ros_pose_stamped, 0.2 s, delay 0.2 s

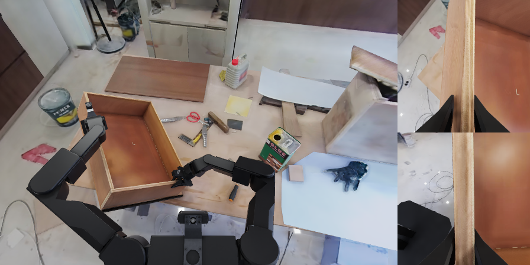R 350 113 174, -32 77 -54, 92 40 2, 17. L 568 492 368, 45 43 -78, 45 -87 -22, 23. Camera -88 -12 1278, 57 -1 -82, 0 -100 1
right_pose: {position: {x: 0.3501, y: 0.1131, z: 0.1737}, orientation: {x: -0.477, y: -0.738, z: -0.270, w: 0.394}}
right_gripper: {position: 0.0166}
left_pose: {position: {x: 0.5683, y: 0.4922, z: 0.3683}, orientation: {x: -0.925, y: -0.191, z: -0.278, w: 0.176}}
left_gripper: {position: 0.0232}

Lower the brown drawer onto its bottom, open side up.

right_pose: {position: {x: 0.3446, y: 0.1220, z: 0.1719}, orientation: {x: -0.481, y: -0.754, z: -0.255, w: 0.368}}
right_gripper: {position: 0.0000}
left_pose: {position: {x: 0.5603, y: 0.5074, z: 0.3594}, orientation: {x: -0.924, y: -0.197, z: -0.299, w: 0.136}}
left_gripper: {position: 0.0000}
